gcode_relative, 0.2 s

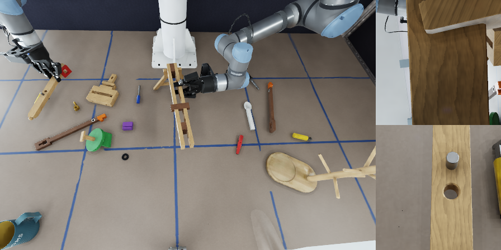R 240 -590 58, 25 -4 -97, -18 -98 -1, 31. L 381 6 150, 15 -99 2, 11 0 -99, 45. Camera 807 5 703, -41 7 -91, 6 100 5

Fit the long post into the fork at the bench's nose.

T1 G91 G1 X0.2 Y-0.1 Z0.7 A0.0 B0.0 C0.0 S0.0
T2 G91 G1 X0.0 Y0.0 Z0.0 A0.0 B0.0 C0.0 S4.9
